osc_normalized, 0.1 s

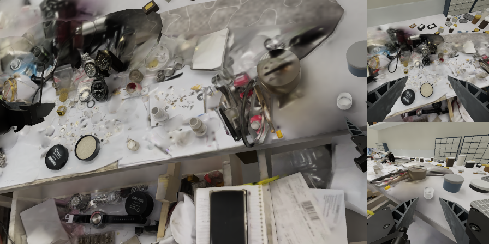R 384 -287 27, 84 43 -34, 46 -89 0, 44. L 467 300 200, 58 -14 -81, -26 -96 -2, 83. Camera 99 -229 725, 42 34 -84, -6 -92 -40

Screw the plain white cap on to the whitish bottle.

[0.023, 0.011, -0.011, 0.000, 0.000, 0.000, -0.03, 0.000, 0.000, 0.000, 0.000, 0.000, 0.000, -1.00]
